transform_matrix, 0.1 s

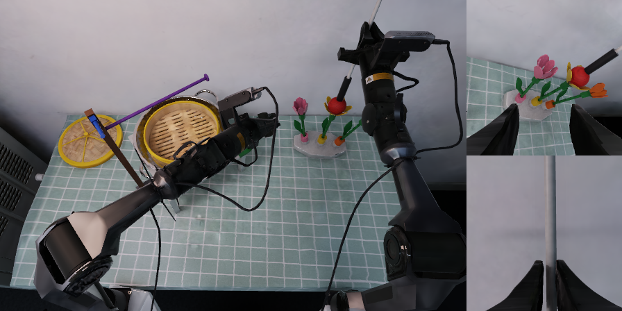R 537 -313 453, 99 -4 16, -4 -100 1, 8. L 392 -88 310, 71 -56 -43, -19 -74 65, 39. Camera -17 -15 849, 50 1 -87, 1 -100 0
right matrix: -0.155 -0.038 0.987 0.537 0.012 -0.999 -0.037 -0.313 0.988 0.007 0.155 0.453; gripper: 0.008
left matrix: 0.677 -0.185 0.712 0.392 0.386 -0.735 -0.558 -0.088 0.627 0.652 -0.426 0.310; gripper: 0.039

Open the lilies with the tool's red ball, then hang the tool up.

right matrix: -0.129 -0.039 0.991 0.533 0.015 -0.999 -0.037 -0.314 0.992 0.010 0.129 0.447; gripper: 0.000
left matrix: 0.677 -0.184 0.713 0.392 0.387 -0.734 -0.558 -0.088 0.626 0.654 -0.425 0.310; gripper: 0.040
